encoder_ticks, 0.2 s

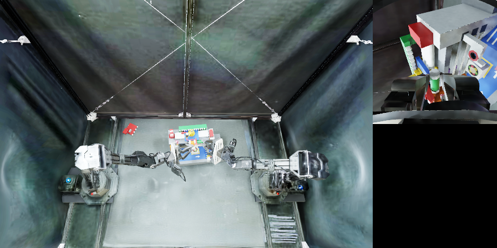R joints -12 -9 49 77 -35 53, 195 -98 168, 68 58 -44, -52 -4 -86, 15. L joints 15 13 39 -9 -47 78, 162 -32 176, 35 -93 -9, 32 3 95, 13. Camera -204 28 1219, 43 -3 -90, -1 -100 3
1910,1940,2604,2926,1651,2649,15,2216,2196,2487,1948,1517,2934,13

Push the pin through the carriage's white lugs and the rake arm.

1915,1954,2589,2928,1648,2646,0,2216,2196,2487,1950,1517,2934,0
